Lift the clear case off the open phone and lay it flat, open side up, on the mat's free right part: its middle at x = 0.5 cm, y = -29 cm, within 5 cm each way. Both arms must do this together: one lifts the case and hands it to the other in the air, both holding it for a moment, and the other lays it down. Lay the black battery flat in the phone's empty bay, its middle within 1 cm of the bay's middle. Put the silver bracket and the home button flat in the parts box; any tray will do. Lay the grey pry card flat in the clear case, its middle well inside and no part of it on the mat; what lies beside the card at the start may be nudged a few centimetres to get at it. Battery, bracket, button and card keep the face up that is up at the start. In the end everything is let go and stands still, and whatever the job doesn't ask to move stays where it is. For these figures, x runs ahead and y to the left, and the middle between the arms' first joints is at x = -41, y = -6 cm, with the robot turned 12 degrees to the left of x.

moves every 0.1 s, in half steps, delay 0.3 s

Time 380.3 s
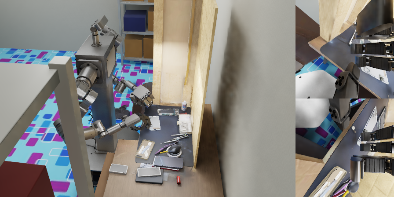C534 R492823623543590508410542507044e385782557 L502817677522598504586482453000e402776752

R497502497499500503500
R497502497
R497502497497502503500
R498502496
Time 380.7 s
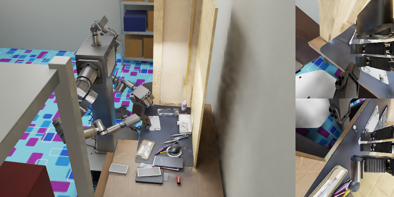C534 R492823622541591507409541507044e383781557 L502817677522598504586482453000e402776752

hold
R499502498497502503500
R498504501495502509500
R499504503495502509500
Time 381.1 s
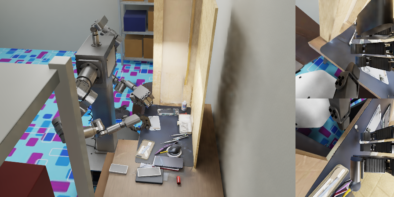C534 R491824621539592505408539507044e381780558 L502817677522598504586482453000e402776752

R498504501498502505500
hold
hold
hold
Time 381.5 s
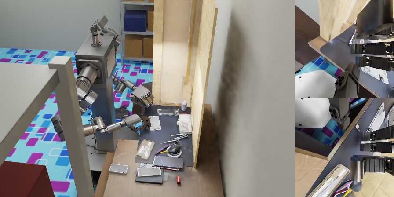C534 R491824621535594502407535507044e379780561 L502817677522598504586482453000e402776752

hold
R500504500
R501508497
R499508498
R500508500
R502506504
R501504506
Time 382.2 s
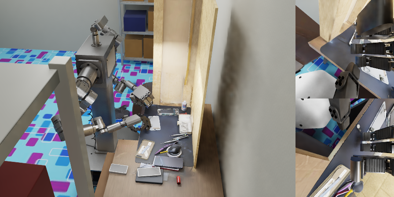C534 R491825621535594502406534508044e379780562 L502817677522598504586482453000e402776752

R500502509
R500500511
R500500509
R500500509
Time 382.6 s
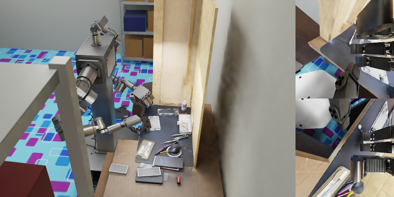C534 R491827621534594501406534508044e380780562 L502817677522598504586482453000e402776752

R501500508
R501500508
R499500507
R498500505
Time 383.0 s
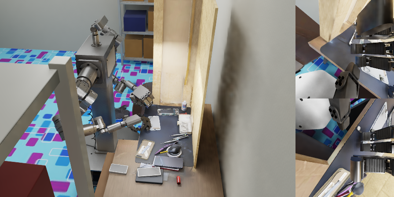C534 R491827622534594501406534508044e380780563 L502817677522598504586482453000e402776752

R498500505
R498500505
hold
R499500503
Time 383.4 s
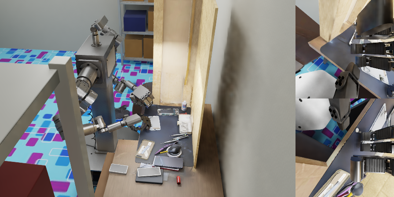C534 R491827624534594501406534508044e380780565 L502817677522598504586482453000e402776752

R497500503
R497500503
R497500503
R495500504
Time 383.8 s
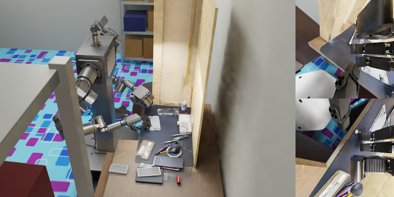C534 R491827625534594501406534508044e380780565 L502817677522598504586482453000e402776752

R497500503
R499502503
R497500503
R497500503
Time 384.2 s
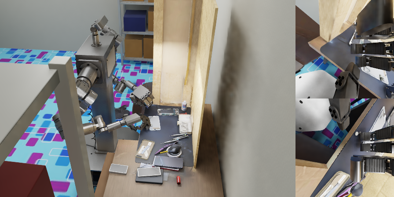C534 R490827625534594501406534508044e380780566 L502817677522598504586482453000e402776752

R496500502
R496500502
hold
hold
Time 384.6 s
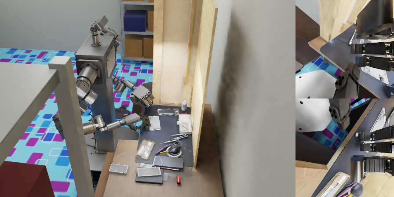C534 R490827626534594501406534508044e380780566 L502817677522598504586482453000e402776752

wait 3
R497500503
R495500504
R496500502
R496502502
hold
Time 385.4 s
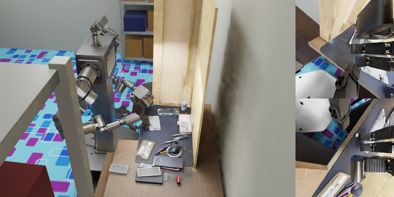C534 R489827627535594501406534508044e379780566 L502817677522598504586482453000e402776752

R496500502
R496500500
R496500500
R496500502
